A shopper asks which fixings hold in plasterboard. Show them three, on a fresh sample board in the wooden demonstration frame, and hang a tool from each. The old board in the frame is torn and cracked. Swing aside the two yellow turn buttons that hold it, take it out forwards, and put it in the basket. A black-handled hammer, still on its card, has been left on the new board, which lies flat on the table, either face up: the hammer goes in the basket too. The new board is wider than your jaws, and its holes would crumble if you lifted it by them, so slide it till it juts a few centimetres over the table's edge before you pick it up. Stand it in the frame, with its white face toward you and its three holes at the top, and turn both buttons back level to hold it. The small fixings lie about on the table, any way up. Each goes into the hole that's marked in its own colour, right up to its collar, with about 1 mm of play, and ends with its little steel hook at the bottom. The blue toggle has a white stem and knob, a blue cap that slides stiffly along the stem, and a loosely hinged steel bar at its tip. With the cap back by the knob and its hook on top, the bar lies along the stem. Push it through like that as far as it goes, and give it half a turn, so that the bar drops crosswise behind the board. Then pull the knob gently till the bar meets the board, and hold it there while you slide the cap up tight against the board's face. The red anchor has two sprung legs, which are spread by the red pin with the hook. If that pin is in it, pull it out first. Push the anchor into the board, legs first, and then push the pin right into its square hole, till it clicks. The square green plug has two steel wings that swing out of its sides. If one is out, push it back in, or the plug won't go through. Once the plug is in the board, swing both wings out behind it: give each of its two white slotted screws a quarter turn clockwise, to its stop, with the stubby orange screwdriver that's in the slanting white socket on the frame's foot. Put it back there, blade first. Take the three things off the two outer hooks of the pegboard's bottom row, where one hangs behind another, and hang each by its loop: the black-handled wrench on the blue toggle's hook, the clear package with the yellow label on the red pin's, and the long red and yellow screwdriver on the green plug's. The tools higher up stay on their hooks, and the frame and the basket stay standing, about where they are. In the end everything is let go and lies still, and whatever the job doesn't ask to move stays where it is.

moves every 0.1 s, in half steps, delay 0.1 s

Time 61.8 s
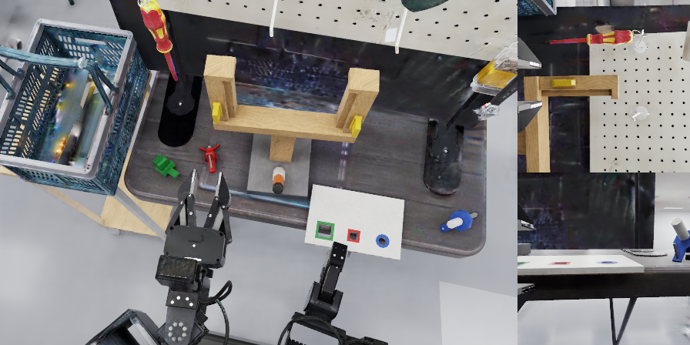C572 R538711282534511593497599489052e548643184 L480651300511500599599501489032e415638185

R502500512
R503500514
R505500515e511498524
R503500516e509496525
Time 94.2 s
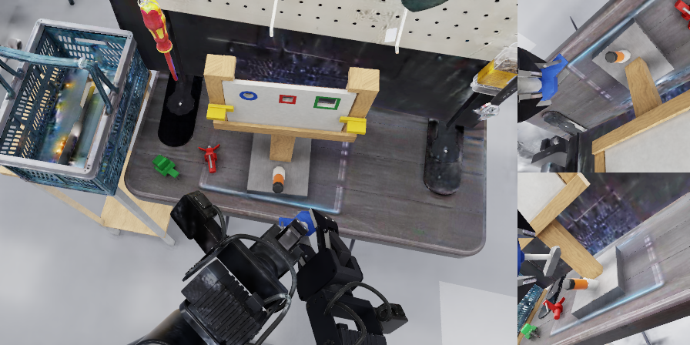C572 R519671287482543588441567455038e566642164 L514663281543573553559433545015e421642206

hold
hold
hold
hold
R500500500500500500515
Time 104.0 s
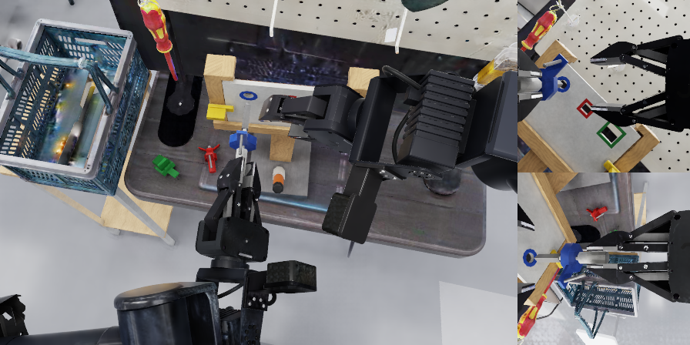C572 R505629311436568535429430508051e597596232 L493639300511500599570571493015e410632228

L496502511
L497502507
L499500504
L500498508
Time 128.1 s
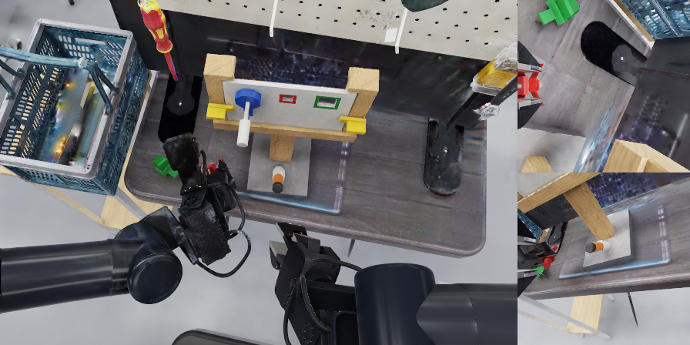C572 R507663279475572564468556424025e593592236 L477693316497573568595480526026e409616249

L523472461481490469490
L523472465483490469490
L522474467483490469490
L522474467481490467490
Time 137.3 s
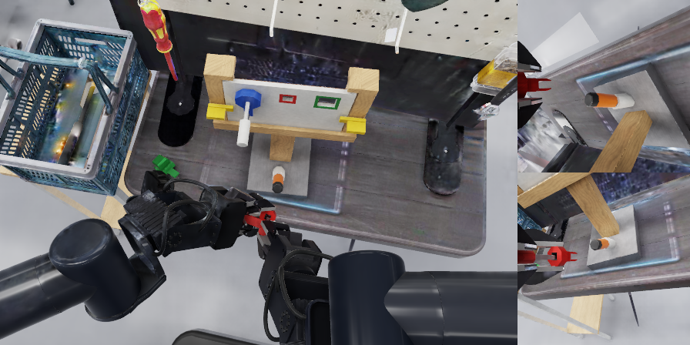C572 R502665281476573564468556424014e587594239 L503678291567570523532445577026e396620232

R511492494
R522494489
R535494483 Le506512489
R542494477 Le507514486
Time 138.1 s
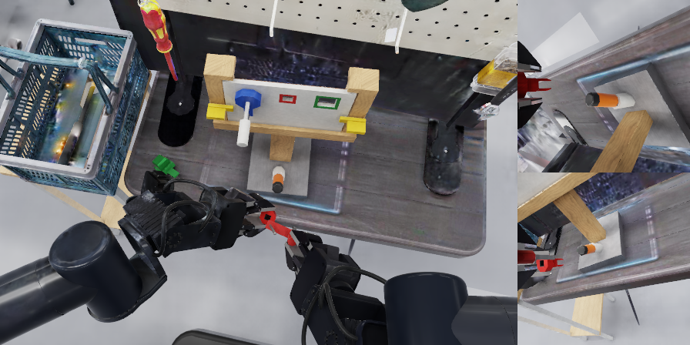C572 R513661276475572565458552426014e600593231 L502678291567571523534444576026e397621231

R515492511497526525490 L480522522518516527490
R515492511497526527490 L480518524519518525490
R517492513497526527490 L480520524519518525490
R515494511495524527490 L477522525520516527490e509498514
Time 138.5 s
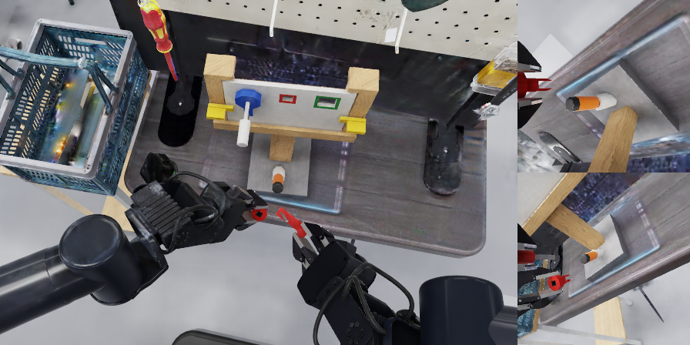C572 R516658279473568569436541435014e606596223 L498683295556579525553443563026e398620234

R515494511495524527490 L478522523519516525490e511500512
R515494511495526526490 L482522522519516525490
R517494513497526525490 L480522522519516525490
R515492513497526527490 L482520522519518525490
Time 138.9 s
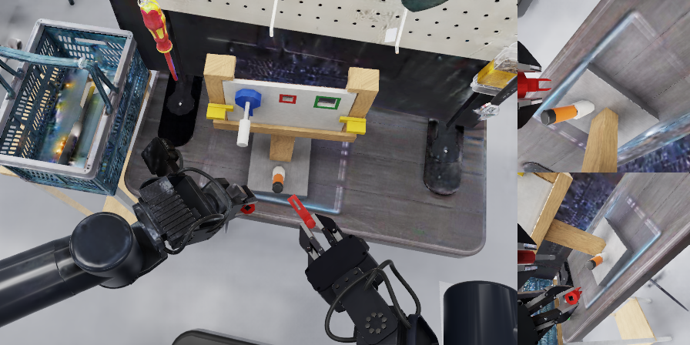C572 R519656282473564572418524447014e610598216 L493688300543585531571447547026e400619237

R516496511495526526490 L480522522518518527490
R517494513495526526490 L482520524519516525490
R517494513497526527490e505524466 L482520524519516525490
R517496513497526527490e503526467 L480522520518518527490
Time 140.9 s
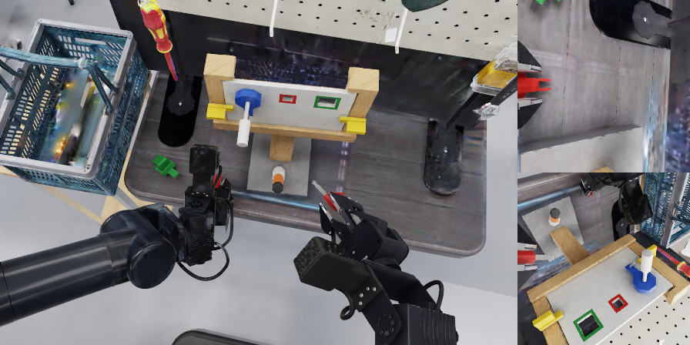C572 R526651289472555579555442560014e577640176 L477711316506577564599500490026e411622244

R513492512496520531490 L500502500500500500513
R515490511496518531490
R515490511496518531490 L500496492514500499500
R517492513496520529490e471504498 L499492486528500496500
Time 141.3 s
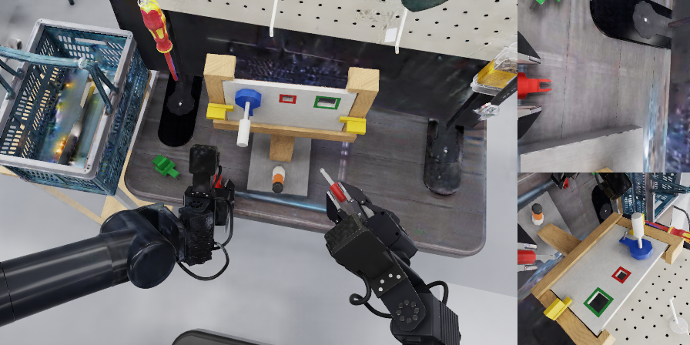C572 R529648292471550582576460551014e566643173 L477711316506575566600500490042e411623243

R515492513496520529490e476504501 L498500472528502496500
R515486515498520529490 L494502473528502498500
R513488514498520531490 L495504476528500498500
R512492510498518529490e471502498 L497508476526500499500
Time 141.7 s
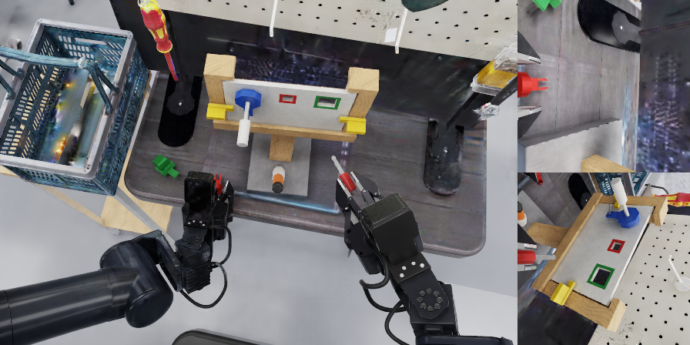C572 R531646295472545585589480540014e559644173 L477708314509557581599500489042e411627238

R509498506497510517490e503500504 L498508482514500499500
R513496505498508513490 L499510486512500500500
R510492508500512518490 L498502492520500498500e521524471
R508494509498514521490e482500504 L499510486518498498500
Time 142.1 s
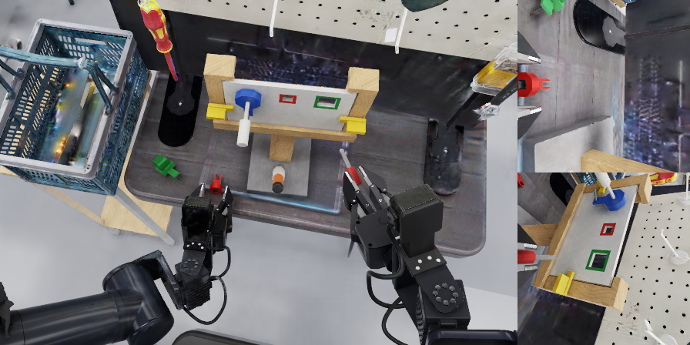C572 R534645297474542587595494532014e555644173 L477708311510544589599501489042e414631233

R505498503498508513490e511500506 L497512484522498498500
R506498501 L499508484528500498500
L499512486516500499500
L500510492
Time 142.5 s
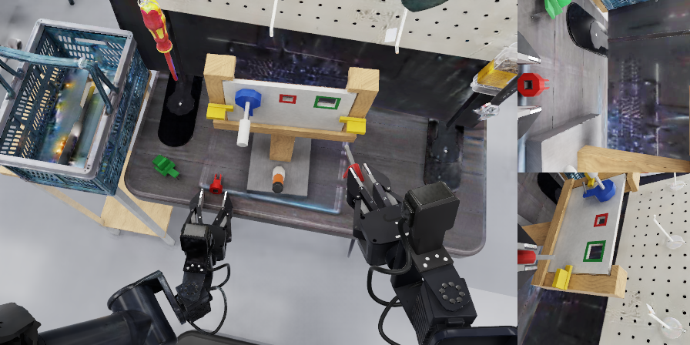C572 R534644297475541588596501527014e554644173 L477709310510529595599501489042e420637227

Re517500505
Re517500505
hold
hold
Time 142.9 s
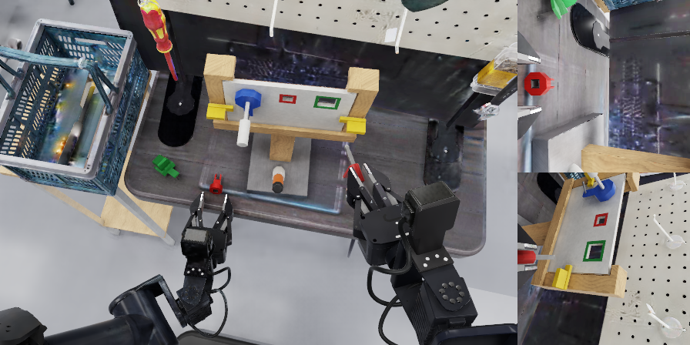C572 R534644297475541588596501527014e556644173 L477710308510527596599501489042e422638226

hold
L502502510
L501504516
L502502518502498500500
L502500518
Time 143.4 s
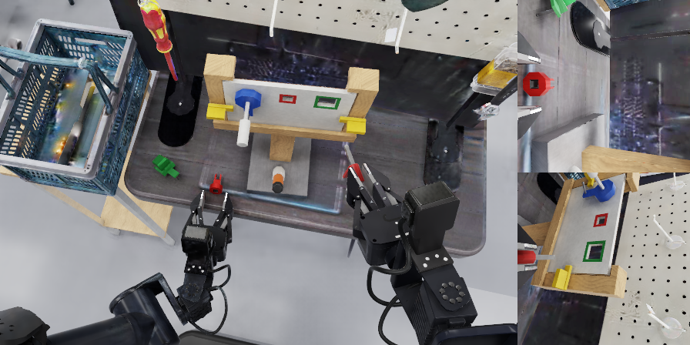C572 R534644297475541588596501527014e556644173 L477711310511528596599501489042e423638226

L503502514
L501500516
L501500516
L503500516
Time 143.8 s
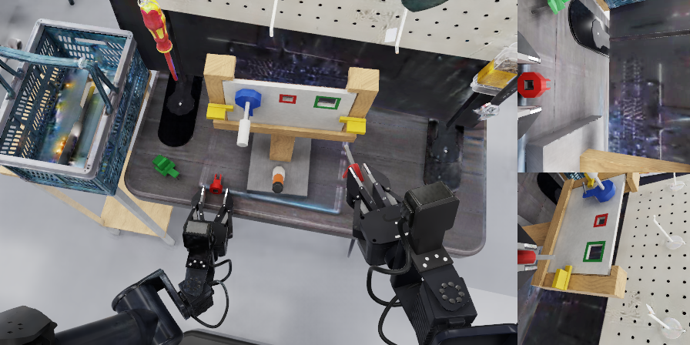C572 R534644297475541588596501527014e556644173 L477712312510527596599501489042e426638227

L502498510
L501498504
L500498502500498500473
L500498502500498500473
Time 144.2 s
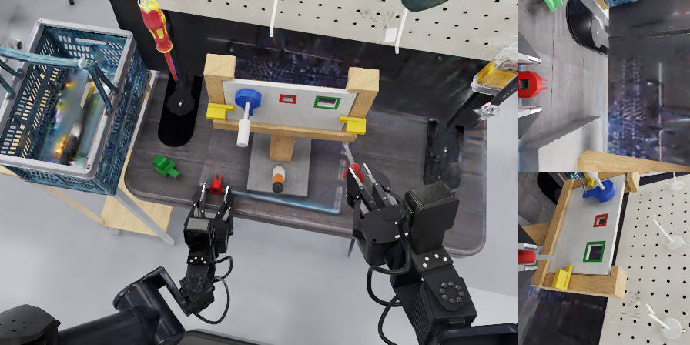C572 R534644297475541588596501527014e556644173 L477712314510527596599501490037e427639227

L503498504500500500482
L501498504500500500489
L500498502500500500490
L500498502500500500490
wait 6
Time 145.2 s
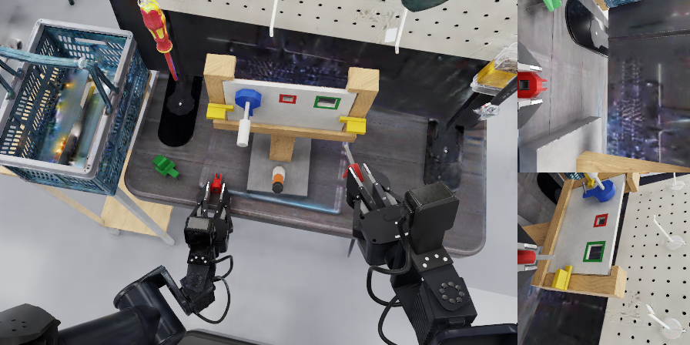C572 R534644297475541588596501527014e556644173 L477711314509527596599501490026e427638227

hold
L502464498
L503426495
L513406483508502498490
L523408465510502498490
L532416449508502498490
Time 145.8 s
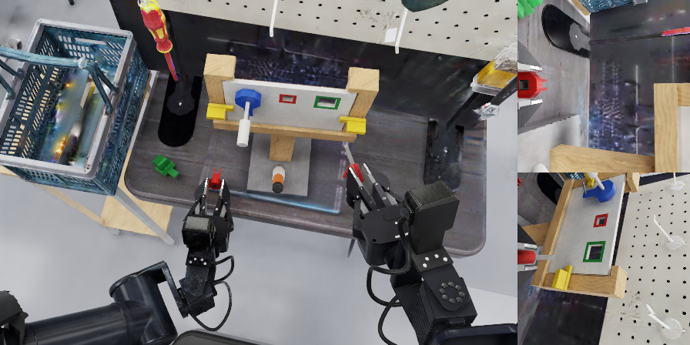C572 R534644297475541588596501527014e556644173 L479697311508524597600502491026e416633230

L534414446510502498490
L537414452509502496490e473494485
L538412458509502496490e480498482
L540412474509500496490
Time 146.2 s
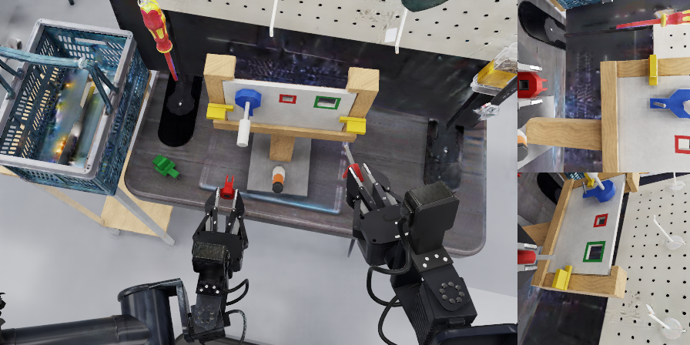C572 R534644297475541588596501527014e556644173 L486679301510517598599502490026e410631230

L545410491510502498490
L551406518512502498490
L552406536512500498490e522508510
L554408546511500496490e532512506
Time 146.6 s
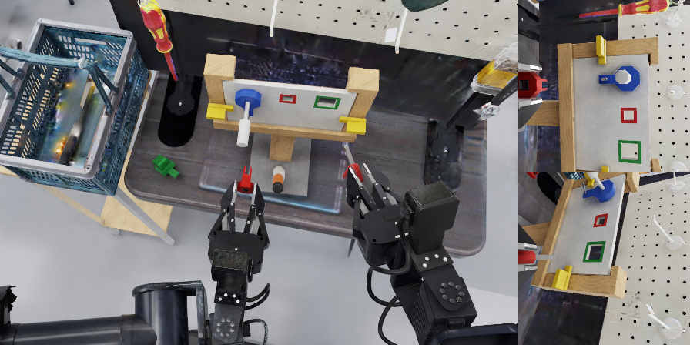C572 R534644297475541588596501527014e556644173 L495661301510510599599502489026e410630232

L550416545509500494490
L551418549510500498490
L553412552512500498490
L535442532509500496490e531508510
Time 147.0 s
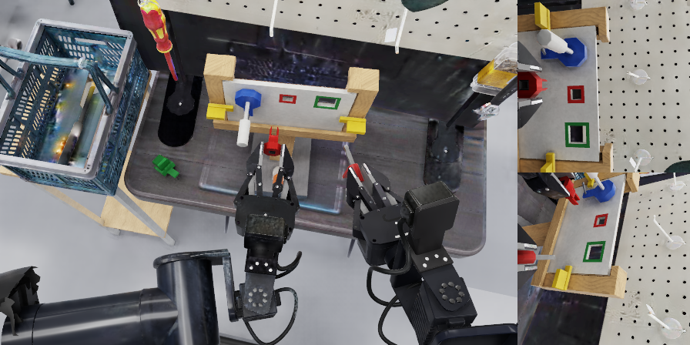C572 R534644297475541588596501527014e556644173 L505645310510503599599502490026e416631236

L513478512e513510491
L500506498
L500504498
hold
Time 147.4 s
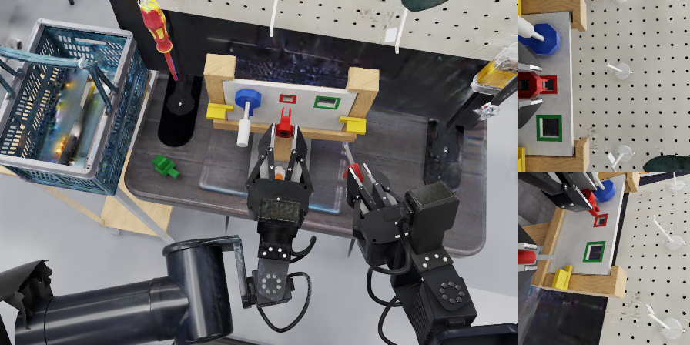C572 R534644297475541588596501527014e556644173 L508640313510500599599501490026e420632237

hold
L502502508498500498490
L503502516495500497490
L502502520
L502498512
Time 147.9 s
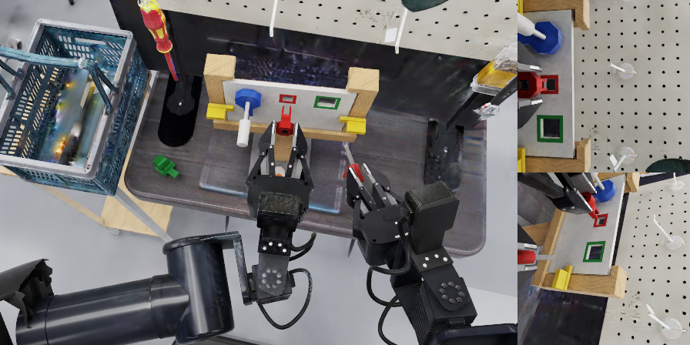C572 R534644297475541588596501527014e556644173 L508640314511502599599500489026e420632237

L501498506e508508488
L501498504e507510486
L499504506
L502502510
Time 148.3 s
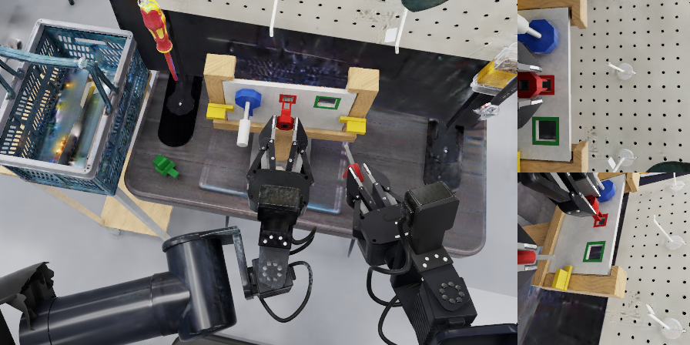C572 R534644297475541588596501527014e556644173 L509640316510502599599500490026e421633236

L503500514
L503498516
L500498510
L501498504
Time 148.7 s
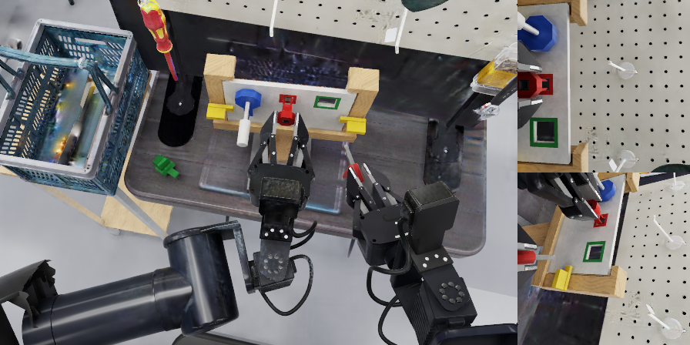C572 R534644297475541588596501527014e556644173 L509640318510502599599500490026e422633237

hold
hold
L500498510
L502498518
L502496520
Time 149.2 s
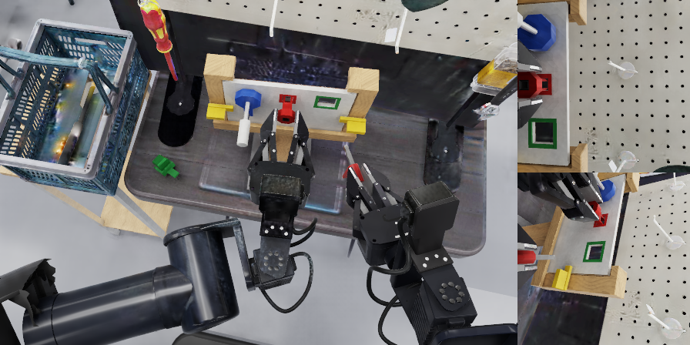C572 R534644297475541588596501527014e556644173 L509640319511502599599500489026e422633237

L502496518
L501498514
L500498512502498500490
L501498514
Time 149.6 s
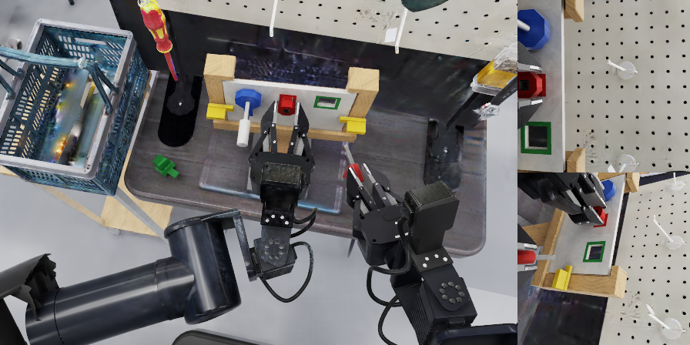C572 R534644297475541588596501527014e556644173 L509640322510502599599500490026e423632238

L502498512
L502496510
L502496510
L499496506
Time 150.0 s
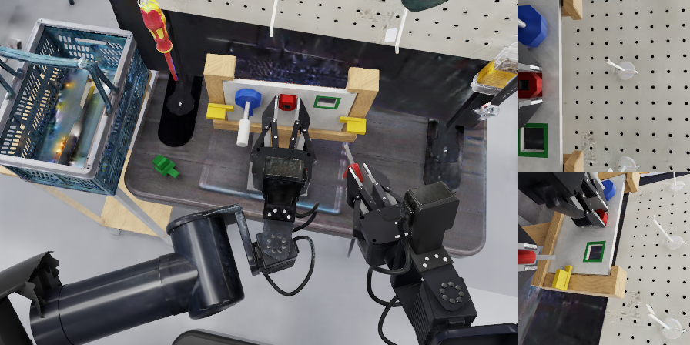C572 R534644297475541588596501527014e556644173 L510640324510502600600500490026e424632239

L499496504
L500498502
L500496502
L500496502
L500496502
L498496502
L498496502
L500498502
L500498502
L500496502
L498496502
L498498502
L500498502500500500514
L500498502500500500512
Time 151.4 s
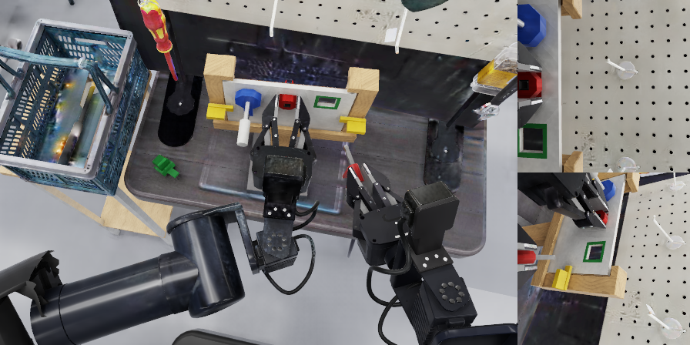C572 R534644297475541588596501527014e557644173 L510640325510502600600500490027e424632239

Re528498507 L496500472500500500509
Re534498507 L494502440
R504500501 L493510436
L484520440496496499491
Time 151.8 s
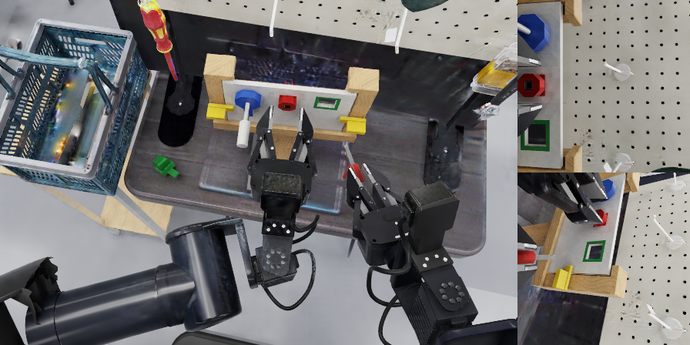C572 R534644297475541588596501527014e561643174 L509639318509501600600500491037e422633236

L473528438494492499491e487522446
Re530496506 L472534434494492499494e487526435
Re536496509 L467542437489488498500
R505500503 L464546444489484496500
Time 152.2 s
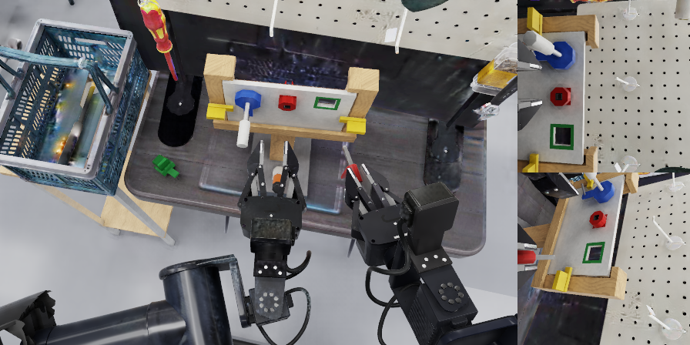C572 R534644297475541588596501527014e563643174 L503643306503504600600499497029e420636227

L463544446491484496500e498522431
L481532465494492499500e504520438
R475500509498510500490e489502518 L474544475489488498500
R451496520498520500490e464504534 L459552480487480495500
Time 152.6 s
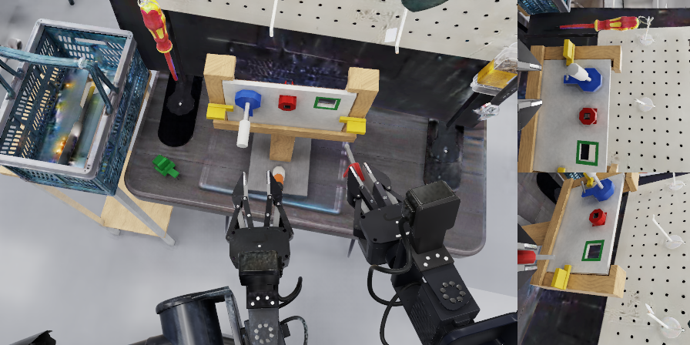C572 R534644298477541588597501525014e564643175 L497650298494508599600497507028e420640216

R433490524500518502490 L455562479487478497500e517516435
R431490524500518502490 L456562486487478497500e528518429
R434492526500522500490 L454572487483476495500
R435490523500520502490e480494551 L458562492487478495500
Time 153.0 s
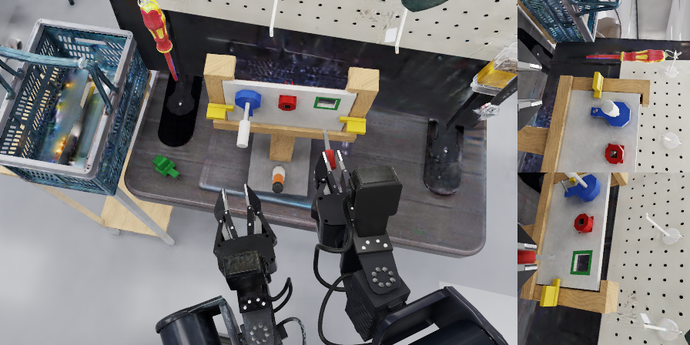C572 R523643303492541591600500509014e554644182 L488661296479517596597495522028e424642206

R436490525500518502490 L460560496487478497500e533510461
R440490528500522498490 L457562499487476497500e541510459
R438490527500518500490e510480582 L460562496487476495500
R463492518502508498490 L461560498487478497500
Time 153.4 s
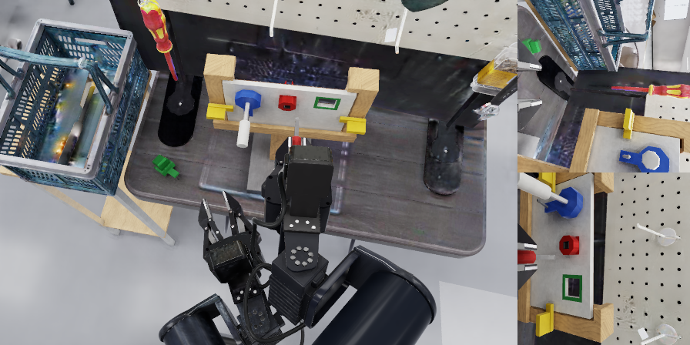C572 R511641307507542590600502492014e552642194 L480673296464526590592494539028e430644200

R491498506 L457560499487476497500
Re528494517 L459556498489478496500
Re537492523 L462556506489478496500
R503498504 L462560514487476497500e540504508
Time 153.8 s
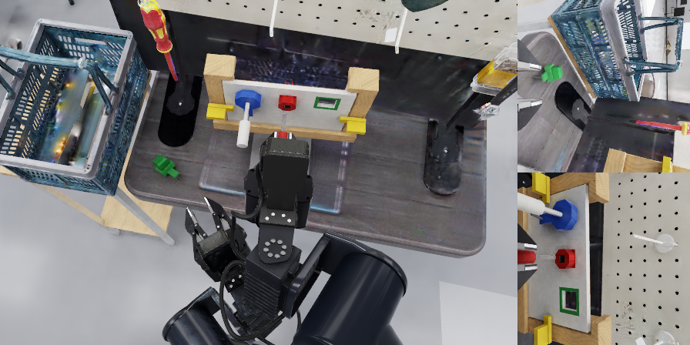C572 R508641308509542590599501489014e555640200 L472685296451534580584495553028e435645199

L465552517489478496500
L471548528491480496500
Re533488522 L474546544491480496500
Re540486527 L479540549491482496500
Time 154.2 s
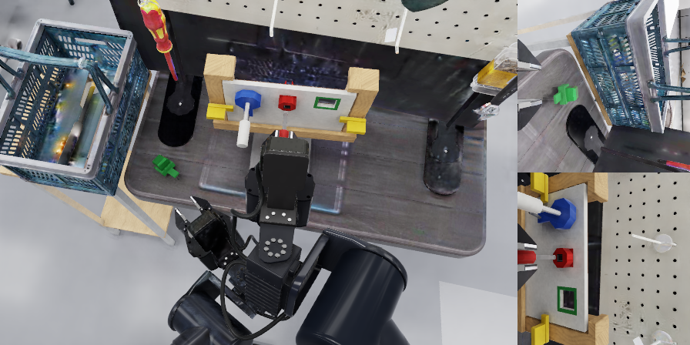C572 R508641308509542590599501489014e558639202 L464696300440542569575498566028e443645203

R503498505 L488522533495488497500e514494550
L494514530498492498500e508494547
L493510538498496502500
Re524490516 L495510536498496500500
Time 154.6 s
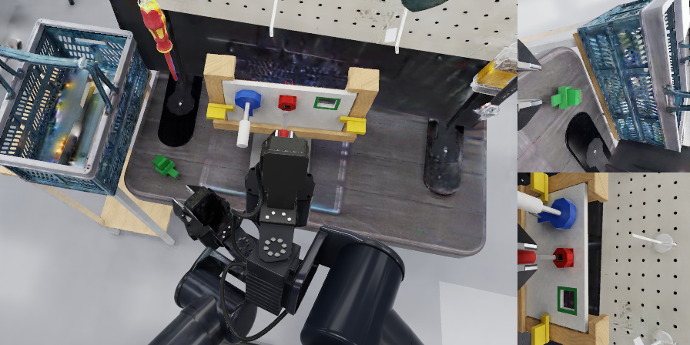C572 R508640309509541590599500489014e563637206 L462702307436546561569499573028e448644213

Re526488519 L497508527498496498500
R503498504 L498508521
L499506516500496500500e502492532
L499506515e500490533
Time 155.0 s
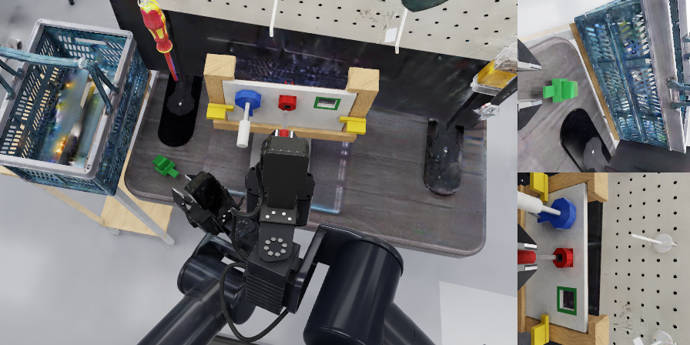C572 R508640309509541591599501489014e566636208 L461703312435547560567500574028e451643218

Re514492509 L498500521500500502500
Re517490513 L497504517
L498506513498498498500
L498502509
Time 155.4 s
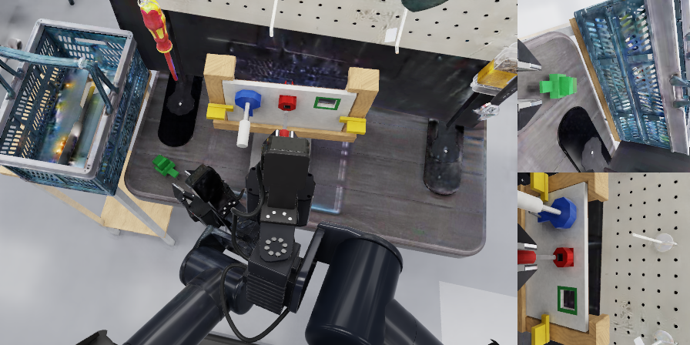C572 R508641309509542590599501489014e568635209 L461705315434547558566500575028e452641223

L499500504
Le496496511
Le496496511
L498498502
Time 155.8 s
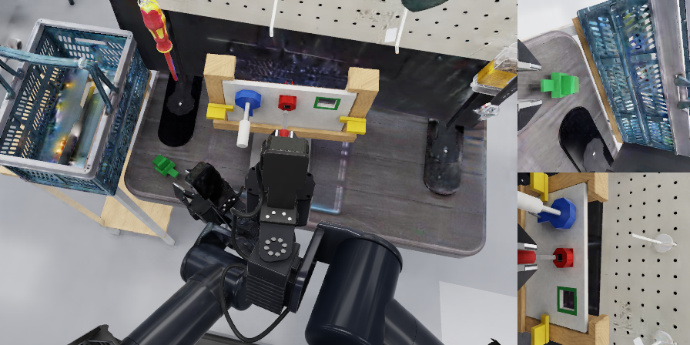C572 R508641309509541591599501490014e568635210 L461705315434549557565500576028e452641225

L498500500
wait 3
R500498500502500502490
hold
R500500500
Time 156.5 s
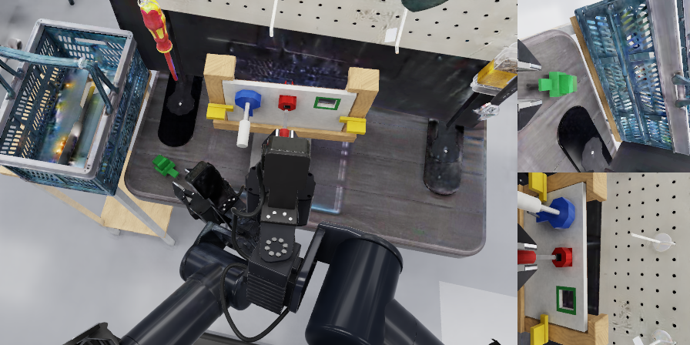C572 R508640309509541591599501489014e568635210 L461705316433548557565501576028e452641225

R499500504
R500500510e509490514
R501498514e510488518
R501498516
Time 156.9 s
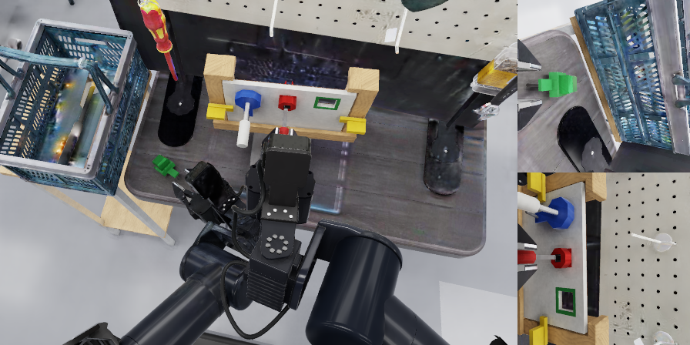C572 R508641310509541591599502489014e569634210 L460705316433548557565501576028e452641225

R500500508
hold
hold
hold
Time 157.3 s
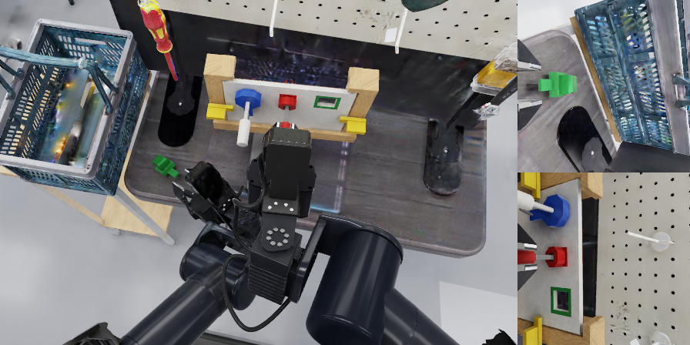C572 R509640312509540591599501489014e569633212 L460705316433548557565501576028e452641225

R500500508
R499500515
R502500518
R502500518498500498490
R502502518e504486522
